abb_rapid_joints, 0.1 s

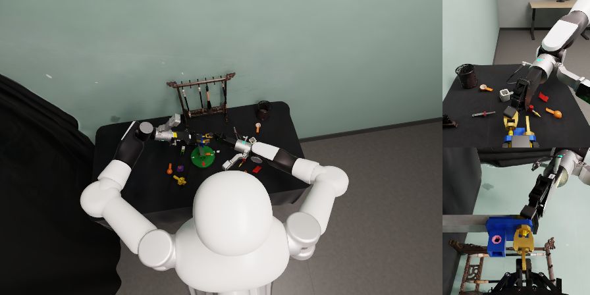R joints 68 40 -96 -84 -22 -11 -23, 529 36 233, 47 88 1, 0 -1 100, 4. L joints -88 45 101 -65 -65 -1 -65, 511 109 244, 3 -87 -49, -100 -4 0, 36. Camera -40 21 1267, 43 -2 -90, -10 -99 -2
T_ROB_R: MoveAbsJ [68.3,40.3,-96.0,-83.6,-22.5,-11.2,-23.3], vmax, fine, tool0;
T_ROB_R: g_MoveTo 4.2;
T_ROB_L: MoveAbsJ [-87.9,45.4,100.8,-65.4,-65.5,-1.0,-64.9], vmax, fine, tool0;
T_ROB_L: g_MoveTo 35.7;

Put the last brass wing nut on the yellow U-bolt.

T_ROB_R: MoveAbsJ [68.3,39.9,-95.8,-83.7,-22.4,-10.8,-23.0], vmax, fine, tool0;
T_ROB_R: g_MoveTo 0.0;
T_ROB_L: g_MoveTo 0.0;
